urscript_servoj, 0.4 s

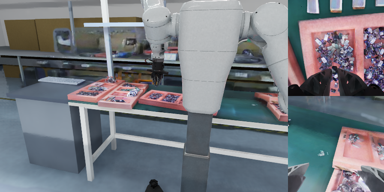R joints -111 -67 138 -113 -3 38 69, 356 -418 166, 74 28 -61, 36 -93 0, 79. L joints 143 73 -90 -94 -148 30 -3, 411 298 100, 1 4 -100, -22 -97 -5, 7. Camera -859 0 464, 91 28 -32, 29 -96 0
servoj([-1.9416, -1.1613, 2.4053, -1.9675, -0.0474, 0.6646, 1.2073]) # right
rq_move(0) # right
servoj([2.5043, 1.2699, -1.5689, -1.6394, -2.5831, 0.5231, -0.0472]) # left
rq_move(232) # left

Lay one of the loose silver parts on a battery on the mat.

servoj([2.8109, 1.4142, -1.7662, -1.2136, -2.7000, 0.6634, 0.0232]) # left
rq_move(255) # left
